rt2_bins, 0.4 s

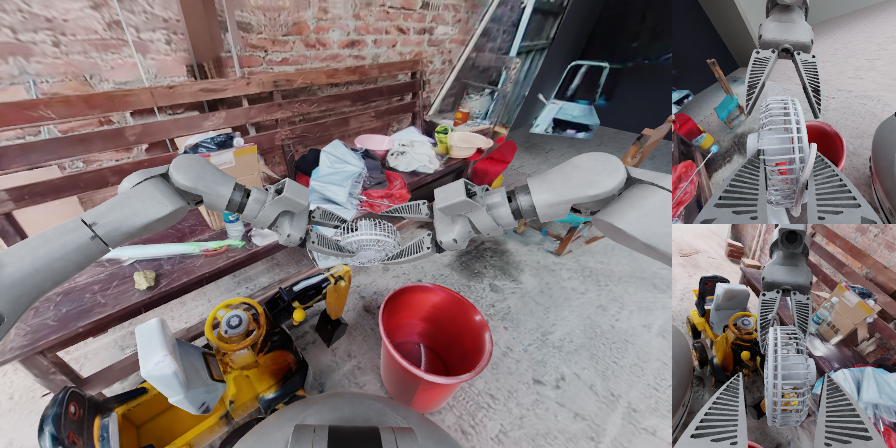R 500 -71 686, 33 76 -56, 89 -5 45, 101. L 509 6 667, 14 -85 -51, -92 7 -38, 55. Base. Camera 42 28 1059, 80 2 -60, 2 -100 0

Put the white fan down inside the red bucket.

0 131 135 124 128 128 128 40 128 128 128 128 128 128 225 128 128 128
